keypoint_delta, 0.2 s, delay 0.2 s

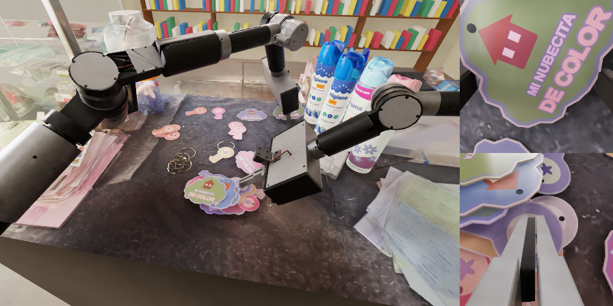R 34 363 318, -69 70 17, 23 -1 97, 0. L 174 363 622, 30 90 33, 25 26 -93, 71. Base. Head 9 41. Camera 394, 0 66 75, 100 0 0

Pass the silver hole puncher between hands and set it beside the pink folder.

R500500500500500500500500500 L500504500503502489497497510 B500500500 E500500
